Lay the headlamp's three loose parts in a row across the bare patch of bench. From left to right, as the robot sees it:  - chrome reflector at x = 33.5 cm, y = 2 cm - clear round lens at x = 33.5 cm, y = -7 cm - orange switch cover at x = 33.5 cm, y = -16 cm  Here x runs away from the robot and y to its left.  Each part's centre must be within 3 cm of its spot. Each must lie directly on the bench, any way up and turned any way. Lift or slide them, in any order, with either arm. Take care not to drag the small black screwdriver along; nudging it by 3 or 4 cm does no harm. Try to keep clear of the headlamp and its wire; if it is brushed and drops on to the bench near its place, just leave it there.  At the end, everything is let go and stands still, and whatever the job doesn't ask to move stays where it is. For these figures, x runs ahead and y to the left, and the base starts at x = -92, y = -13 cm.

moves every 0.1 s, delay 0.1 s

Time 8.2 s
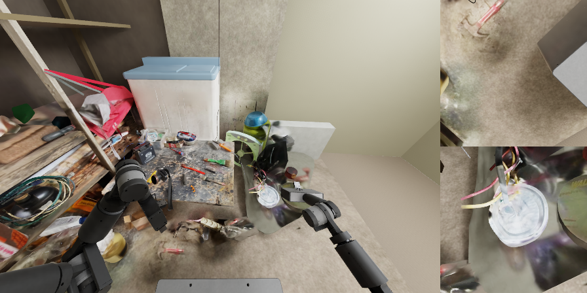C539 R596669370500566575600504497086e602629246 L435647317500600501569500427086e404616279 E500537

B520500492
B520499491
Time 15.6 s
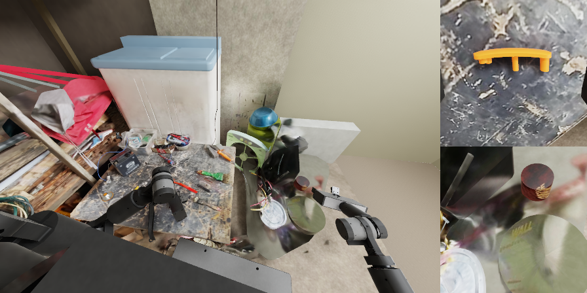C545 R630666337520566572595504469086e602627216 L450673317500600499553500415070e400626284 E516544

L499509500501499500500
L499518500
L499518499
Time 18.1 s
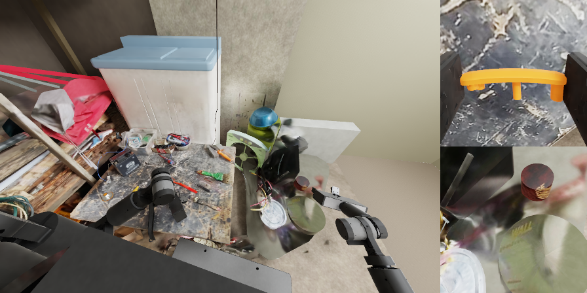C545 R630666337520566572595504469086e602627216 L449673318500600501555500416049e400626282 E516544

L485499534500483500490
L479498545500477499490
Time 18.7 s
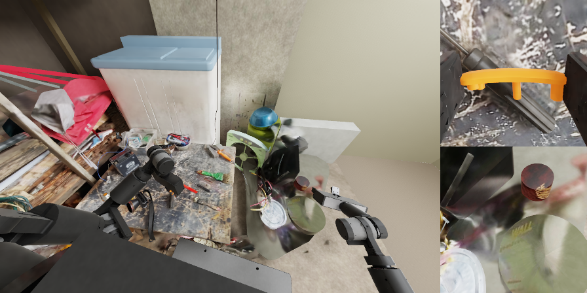C545 R630666337520566572595504469086e602627216 L436673344500600500587501451049e402621292 E516544

L476497553500482500490
L476497553501492500490
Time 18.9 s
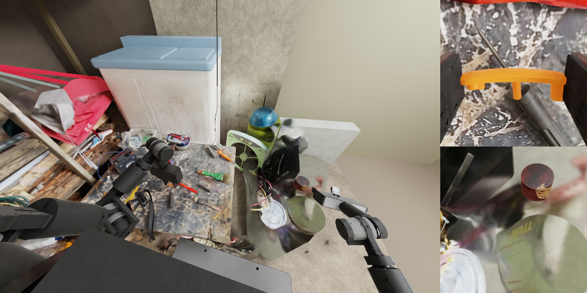C545 R630666337520566572595504469086e602627216 L431673355500600500594500467049e402617299 E516544

L476501551501497500490
L477505549
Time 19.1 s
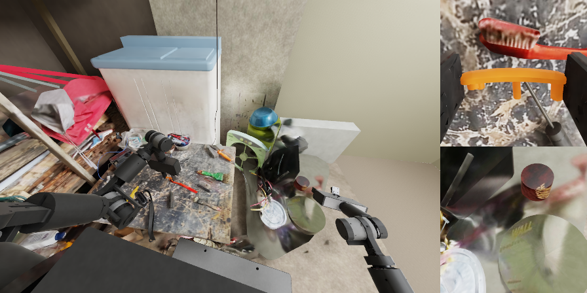C545 R630666337520566572595504469086e602627216 L426673366500600500596500471049e402611305 E516544

L485510534
L491515520
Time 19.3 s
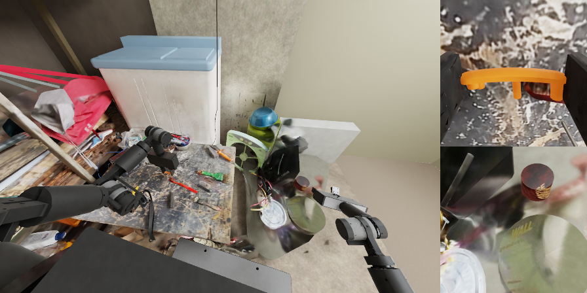C545 R630666337520566572595504469086e602627216 L422674376500600501596501472049e401606311 E516544

L496515508
L500511503
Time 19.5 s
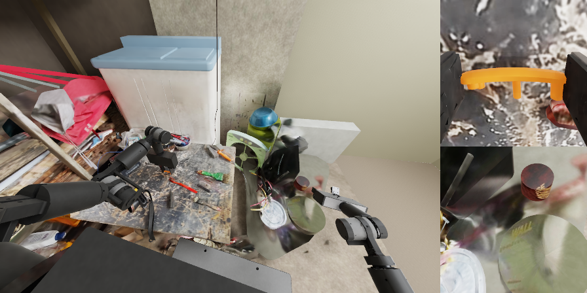C545 R630666337520566572595504469086e602627216 L420678379500600500596500472049e402603313 E516544

L501508500
L500506500
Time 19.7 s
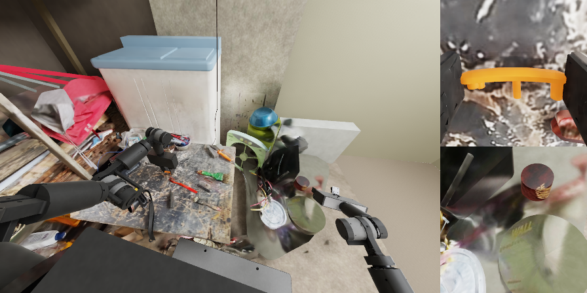C545 R630666337520566572595504469086e602627216 L420680379500600501596500473049e402603314 E516544

L500504500500500499521
L500502500500500499521
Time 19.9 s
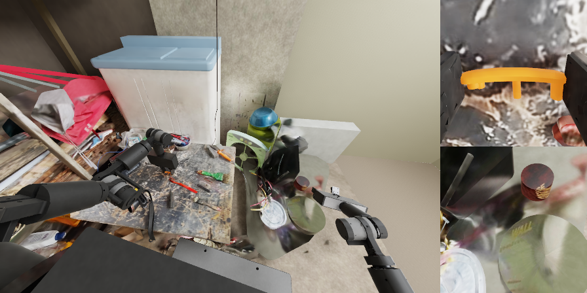C545 R630666337520566572595504469086e602627216 L420681379500600501596500472055e402603314 E516544

L500501500500500500508
hold
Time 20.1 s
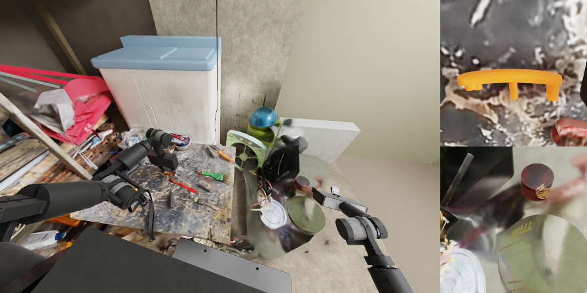C545 R630666337520566572595504469086e602627216 L420681379500600501596500472069e402603314 E516544

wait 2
L500488500500500500508
L500476499500500500508
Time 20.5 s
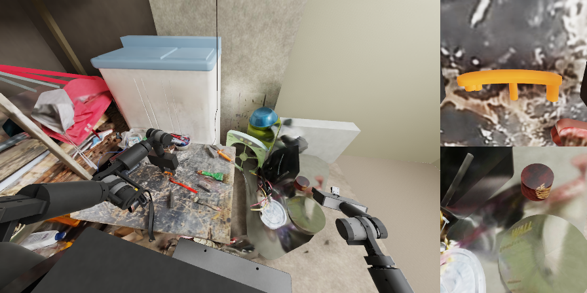C545 R630666337520566572595504469086e602627216 L420681379500600501596500472072e402603314 E516544

L487468489500492500500
L473464479500485500500
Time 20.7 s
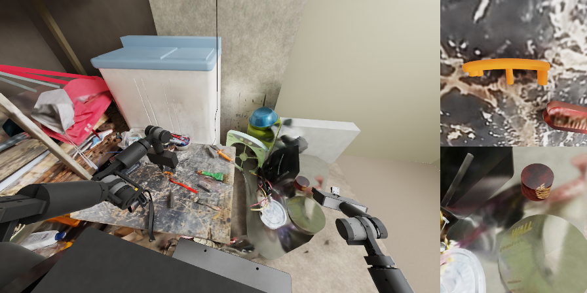C545 R630666337520566572595504469086e602627216 L420675379501600501597499474077e400604313 E516544

L460478468499479501500
L453490463499475500500
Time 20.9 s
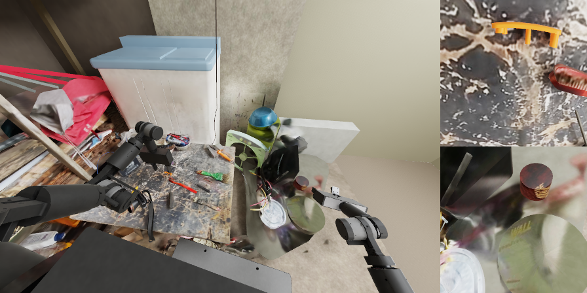C545 R630666337520566572595504469086e602627216 L413667374501600502599499487077e396607309 E516544

L450498459499474500500
L450499460499474500500
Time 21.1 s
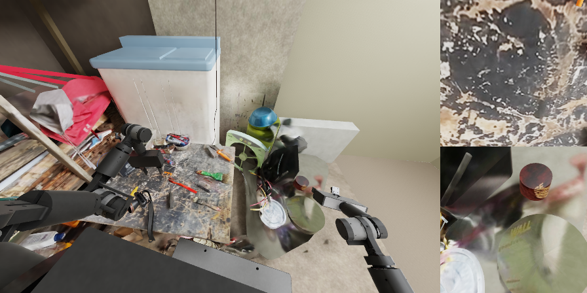C545 R630666337520566572595504469086e602627216 L403666366501600501600499507077e392612303 E516544

L451500460499474500500
L451500460500473501500
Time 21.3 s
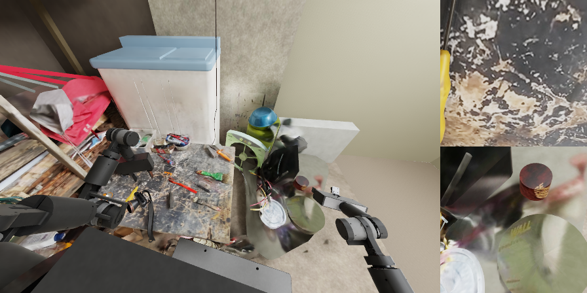C545 R630666337520566572595504469086e602627216 L393666357501600501597498526077e388616295 E516544

L451500459500473501500
L451500459499474500500
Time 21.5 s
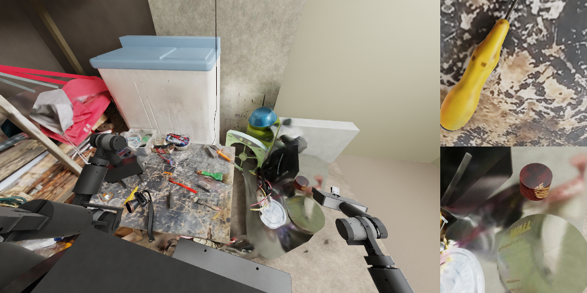C545 R630666337520566572595504469086e602627216 L382665349501600501589499545077e386619289 E516544

L453506462499474500500
L455511464500475500500
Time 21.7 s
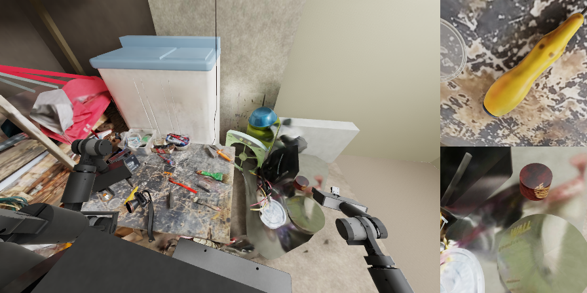C545 R630666337520566572595504469086e602627216 L371666341501600501578499562077e384621282 E516544

L473519478500486500500
L491525492499496500500e508505489
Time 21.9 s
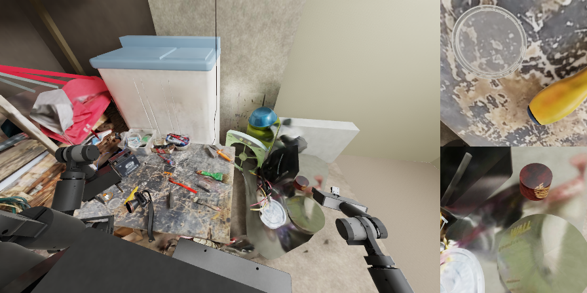C545 R630666337520566572595504469086e602627216 L363669334500600501568499574077e383622277 E516544

L499515498e508503497
L500503499
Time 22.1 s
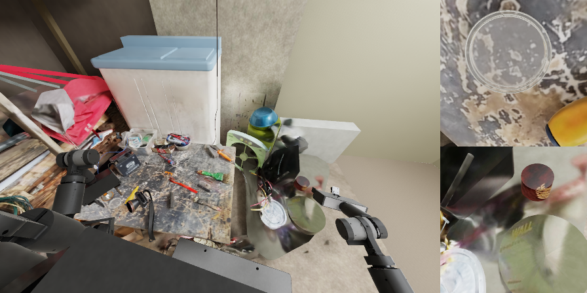C545 R630666337520566572595504469086e602627216 L362673332500600500566500575077e384623275 E516544

hold
hold
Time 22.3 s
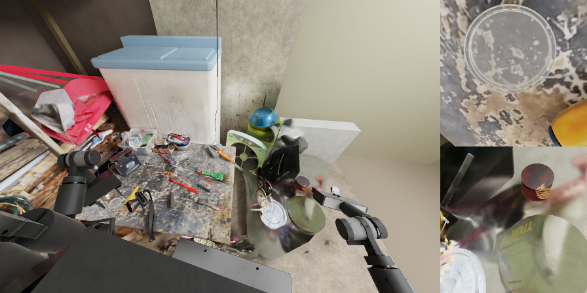C545 R630666337520566572595504469086e602627216 L362674332501600499566500575077e385623275 E516544

hold
L499509500
L498518499501501501500
L498518498
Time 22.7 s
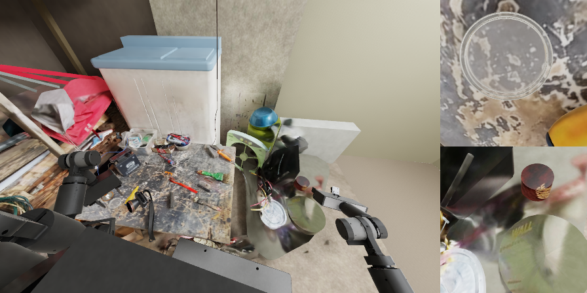C545 R630666337520566572595504469086e602627216 L361676333500600501566499575077e385623275 E516544

L499514499
L500509500
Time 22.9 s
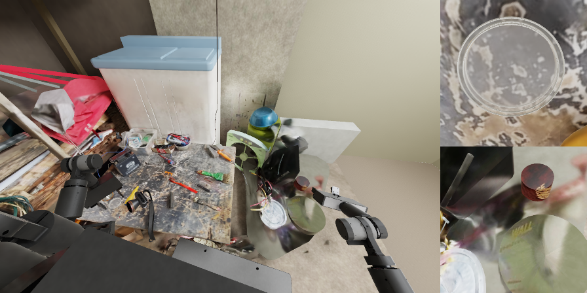C545 R630666337520566572595504469086e602627216 L361679333500600501566499575077e385624273 E516544

L500506499
L500504499
